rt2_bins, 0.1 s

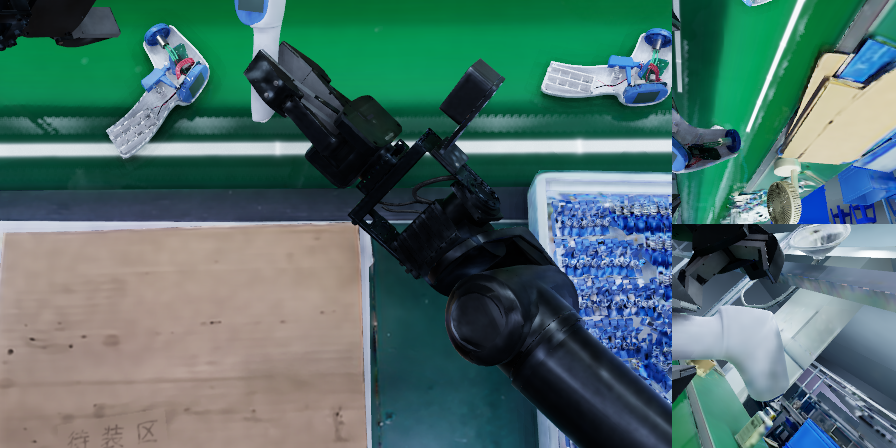R 530 36 171, 66 72 20, 60 -34 -72, 40. L 576 130 231, 38 -69 -61, 18 -59 79, 106. Camera 145 -5 841, 33 -2 -94, -1 -100 1

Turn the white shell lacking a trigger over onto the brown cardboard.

0 127 131 134 142 124 127 205 130 124 134 119 134 134 1
